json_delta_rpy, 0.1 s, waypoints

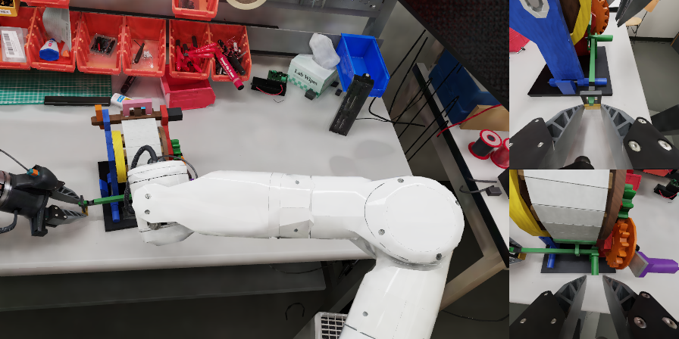R 433 28 105, 51 3 -86, 27 -95 13, 24. L 447 206 38, 22 -71 -67, -96 -28 -1, 23. Camera -15 -8 858, 60 -15 -79, 0 -98 18

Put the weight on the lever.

{"right": {"position": {"x": -0.2, "y": 0.0, "z": -0.3}, "rotation": {"roll": -0.2, "pitch": 0.1, "yaw": -0.6}}, "left": {"position": {"x": 1.2, "y": -3.0, "z": 2.1}, "rotation": {"roll": 0.0, "pitch": -0.1, "yaw": 0.0}, "grip": 0.00}}
